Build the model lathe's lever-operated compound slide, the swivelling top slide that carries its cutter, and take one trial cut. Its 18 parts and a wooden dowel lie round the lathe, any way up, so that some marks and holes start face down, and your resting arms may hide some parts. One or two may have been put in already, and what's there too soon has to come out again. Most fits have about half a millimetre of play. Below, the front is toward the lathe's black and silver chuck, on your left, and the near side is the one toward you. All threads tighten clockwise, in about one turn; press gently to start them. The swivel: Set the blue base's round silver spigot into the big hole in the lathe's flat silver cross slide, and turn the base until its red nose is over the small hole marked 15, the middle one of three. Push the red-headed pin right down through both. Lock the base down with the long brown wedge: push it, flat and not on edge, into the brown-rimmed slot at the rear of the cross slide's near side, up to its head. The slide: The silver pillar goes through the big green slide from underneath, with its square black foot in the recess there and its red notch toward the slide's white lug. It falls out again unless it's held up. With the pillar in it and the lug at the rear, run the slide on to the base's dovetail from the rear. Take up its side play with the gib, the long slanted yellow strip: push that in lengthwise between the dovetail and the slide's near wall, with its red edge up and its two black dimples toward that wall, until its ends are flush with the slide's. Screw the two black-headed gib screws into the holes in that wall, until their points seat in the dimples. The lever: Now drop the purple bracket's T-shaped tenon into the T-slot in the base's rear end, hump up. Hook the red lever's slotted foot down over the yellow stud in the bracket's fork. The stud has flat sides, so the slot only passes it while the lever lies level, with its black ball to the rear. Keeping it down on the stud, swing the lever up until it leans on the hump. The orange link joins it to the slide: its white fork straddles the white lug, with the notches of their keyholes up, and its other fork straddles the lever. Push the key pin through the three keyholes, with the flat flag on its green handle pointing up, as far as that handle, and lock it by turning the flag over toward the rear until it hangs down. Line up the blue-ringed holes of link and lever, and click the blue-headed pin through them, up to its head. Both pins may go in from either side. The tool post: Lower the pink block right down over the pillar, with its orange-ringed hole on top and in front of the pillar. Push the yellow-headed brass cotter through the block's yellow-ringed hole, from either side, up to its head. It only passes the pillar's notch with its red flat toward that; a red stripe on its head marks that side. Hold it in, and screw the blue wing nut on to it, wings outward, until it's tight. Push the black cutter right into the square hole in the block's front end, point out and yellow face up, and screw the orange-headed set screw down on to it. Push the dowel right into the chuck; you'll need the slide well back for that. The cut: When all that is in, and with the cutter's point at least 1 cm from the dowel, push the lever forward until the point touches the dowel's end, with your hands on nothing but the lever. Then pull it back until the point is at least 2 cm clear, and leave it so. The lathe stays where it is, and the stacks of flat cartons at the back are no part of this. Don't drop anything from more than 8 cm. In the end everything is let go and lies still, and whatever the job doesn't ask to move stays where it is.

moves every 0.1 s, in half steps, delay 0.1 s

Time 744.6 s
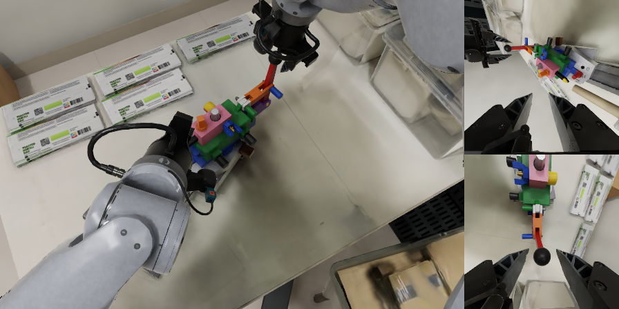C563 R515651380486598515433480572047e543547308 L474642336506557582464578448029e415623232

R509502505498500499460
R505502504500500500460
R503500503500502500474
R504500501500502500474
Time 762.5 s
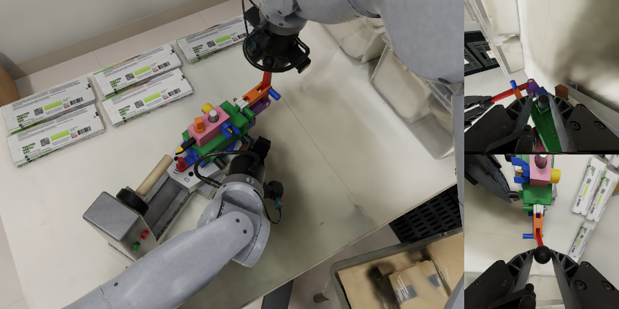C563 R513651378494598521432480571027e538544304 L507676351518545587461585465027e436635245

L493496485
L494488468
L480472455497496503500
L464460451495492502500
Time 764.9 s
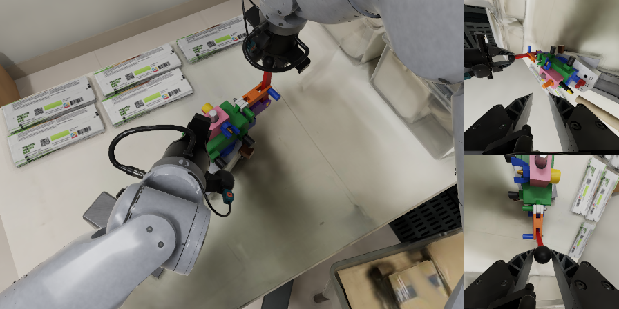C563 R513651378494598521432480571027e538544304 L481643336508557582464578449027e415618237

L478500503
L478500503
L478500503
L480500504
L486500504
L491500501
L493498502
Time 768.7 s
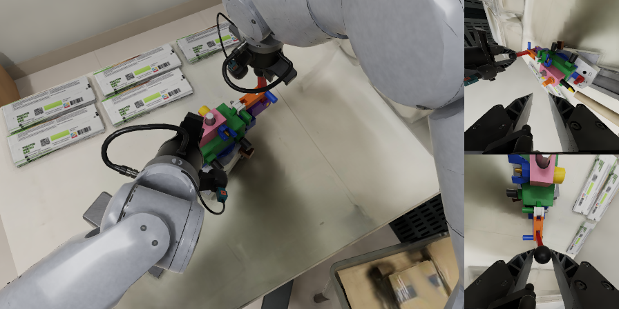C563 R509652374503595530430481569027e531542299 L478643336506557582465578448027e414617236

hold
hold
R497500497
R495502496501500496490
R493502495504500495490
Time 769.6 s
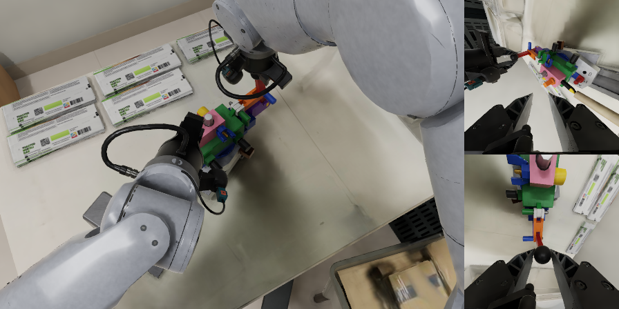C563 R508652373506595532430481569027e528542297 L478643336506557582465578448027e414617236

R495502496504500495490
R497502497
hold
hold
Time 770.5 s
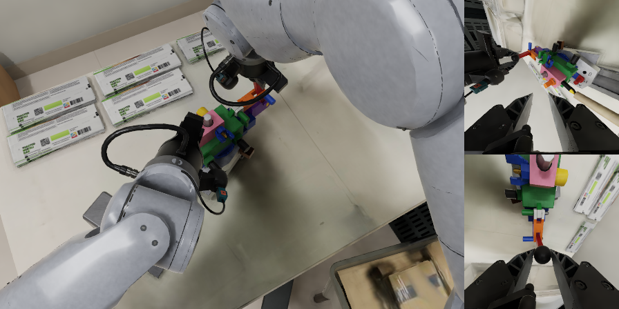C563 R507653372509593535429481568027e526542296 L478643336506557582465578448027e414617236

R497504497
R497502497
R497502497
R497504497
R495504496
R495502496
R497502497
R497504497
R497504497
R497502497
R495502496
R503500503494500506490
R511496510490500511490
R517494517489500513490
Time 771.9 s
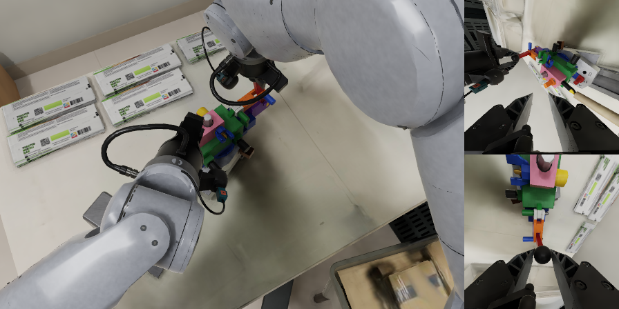C563 R507653372507594533429481568027e527542296 L478643336506557582465578448027e414617236

R522492521492500510490
R526494524492502510490
R527494526492502510490
R531494528492502510490
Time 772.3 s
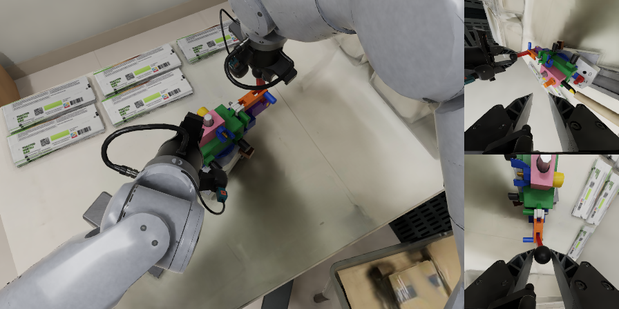C563 R509652374498597525430481569027e533543301 L478643336506557582465578448027e414617236

R533494528493504508490
R534496529493504508490
R534498529493504508490
R536498531493504508490
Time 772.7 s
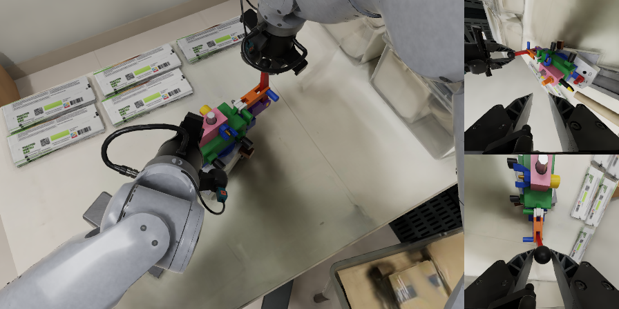C563 R511652376490598517432481570027e540545305 L478643336506557582465578448027e414617236

R536500530493504508490
R536502530493504508490
R536504530493504508490
R533504526494504506490
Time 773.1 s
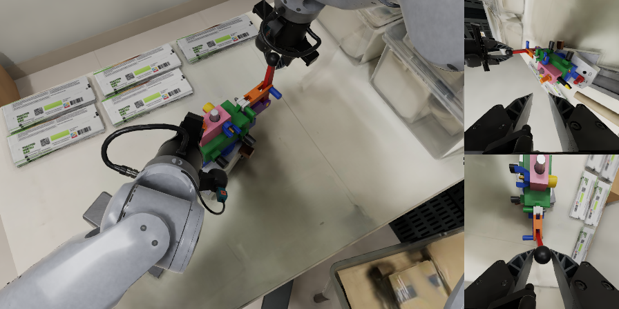C563 R515652380482598510434480572027e545549310 L478643336506557582465578448027e414617236

R528504523496502505490
R525504519497502503490
R520502515
R518502515499502502490
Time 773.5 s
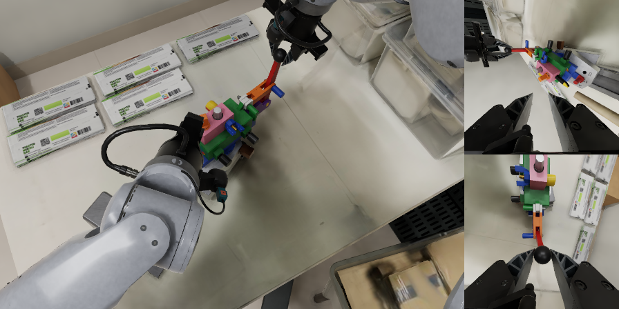C563 R518653383478597506435480573027e549553313 L478643336506557582465578448027e414617236

R519502513497502501490
R520504515497502503490
R520504515
R521504514499502502490
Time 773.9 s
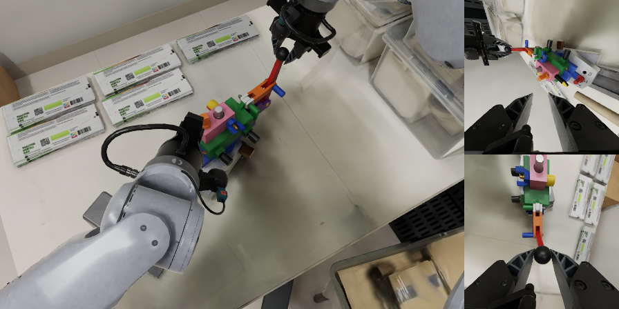C563 R519653384475597503435481574027e551556314 L478643336506557582465578448027e414617236

R516502510
R514500509
R511500506
R511500506
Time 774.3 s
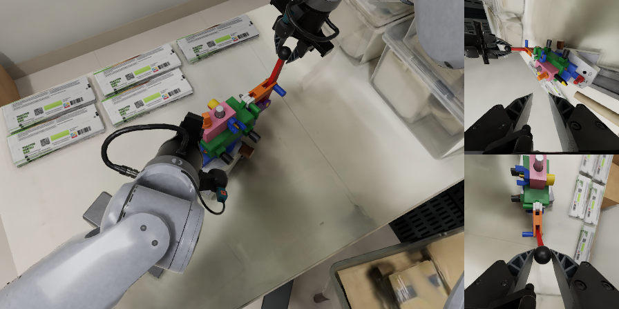C563 R520654385473596503436480574027e552557315 L478643336506557582465578448027e414617236

R511498506
R511498506
R510498508
R510498508
R511500506
R513500506
R511500506
R511498506
R511498506
R509500505501502498520
R507500505501502498520
R509500505501502496516
R507498505
R513470505
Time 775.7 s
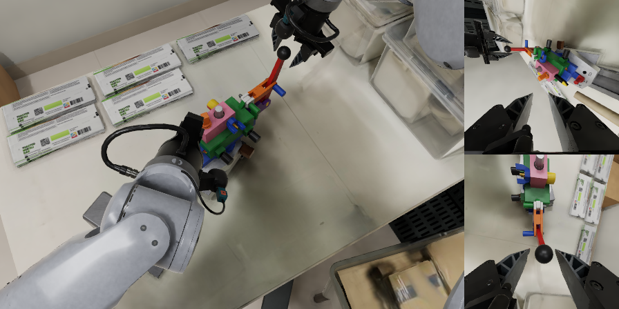C563 R520654384474597503436481574045e552557315 L478643336506557582465578448027e414617236

R522446503
R523428508
R526430505
R525430507
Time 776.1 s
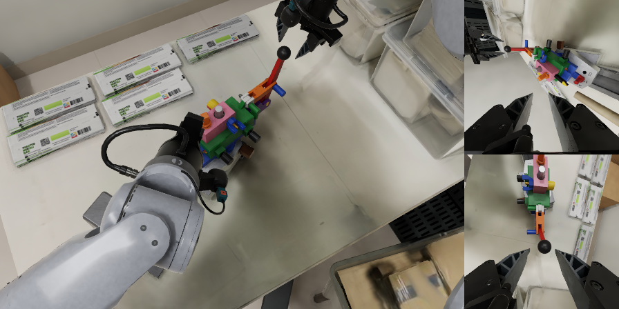C563 R523645384475597502435482574045e554553313 L478643336506557582465578448027e414617236

R525430507
R518454508
R513478511
R511494506
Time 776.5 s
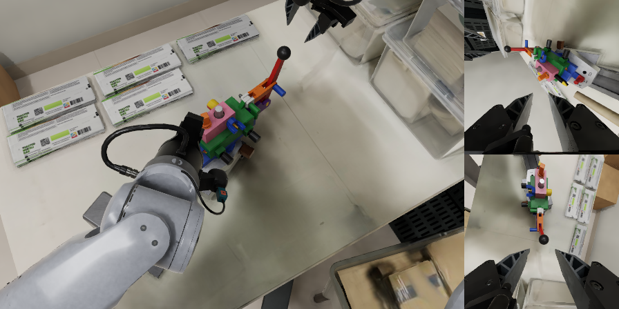C563 R525635383475597502435481574045e557548310 L478643336506557582465578448027e414617236

R511496506
R510496508
R510496508
R511496506
R511496506
R510496508
R510496508
R511496506
R511496506
R510496508
R510496508
R511496506
R511496506
R510496508
R510496508
R509496505
R509496505
R511496506
R510496508
R510496508
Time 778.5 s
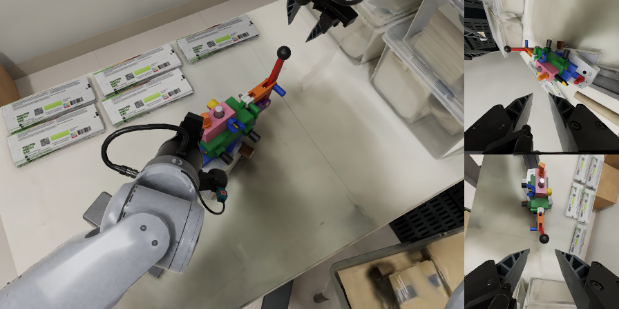C563 R525635383475597502436481574045e557548310 L478643336506557582465578448027e414617236

done
